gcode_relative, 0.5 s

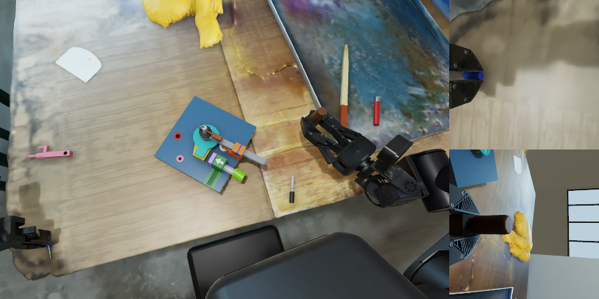R 376 -234 147, 90 40 -18, 40 -91 2, 26. L 263 502 22, -13 -1 -99, 7 -100 0, 11. Camera 170 38 709, 31 -8 -95, -25 -97 0

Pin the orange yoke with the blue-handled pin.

T1 G91 G1 X0.0 Y0.0 Z0.0 A0.0 B0.0 C0.0 S0.0
T2 G91 G1 X-0.1 Y0.0 Z31.7 A-0.1 B0.0 C0.0 S0.0
